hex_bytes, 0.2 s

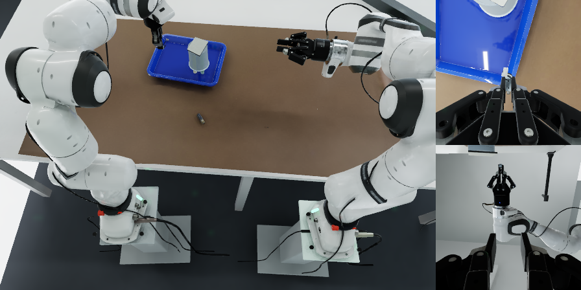R 231 764 775, -99 0 15, -15 1 -99, 30. L -220 870 876, 0 100 1, 4 1 -100, 11. Camera 1073, 1 90 44, 100 -1 0

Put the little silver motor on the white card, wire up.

800800800800800800A75A8A78478A8117EB6DFFF9
